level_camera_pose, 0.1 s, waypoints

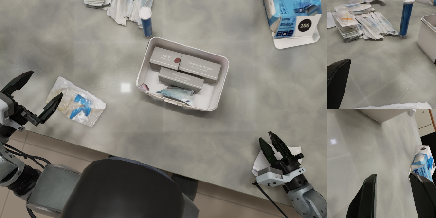R 272 611 -34, -40 32 86, 34 -82 46, 30. L -270 523 89, 59 25 77, 80 -3 -60, 82. Camera 695, 0 100 7, 100 0 0
R568653242460532586534418546030 L433631272559525577580497440082

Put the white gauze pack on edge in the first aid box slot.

R571655237467537587529417547030
